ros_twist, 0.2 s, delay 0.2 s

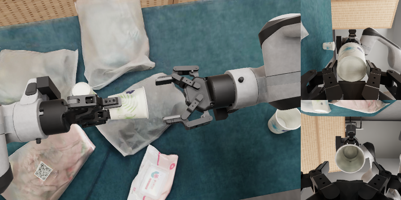R 417 -62 228, -2 100 0, -100 -2 0, 85. L 415 41 226, 2 -100 -2, 1 -2 100, 55. Camera 194 -3 783, 38 -6 -92, -15 -99 0

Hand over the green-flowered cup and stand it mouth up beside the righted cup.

right_twist: {linear: {x: 0.000, y: 0.000, z: 0.000}, angular: {x: 0.00, y: 0.00, z: 0.00}}
right_gripper: {position: 0.085}
left_twist: {linear: {x: 0.000, y: -0.004, z: 0.001}, angular: {x: 0.00, y: 0.00, z: 0.00}}
left_gripper: {position: 0.055}
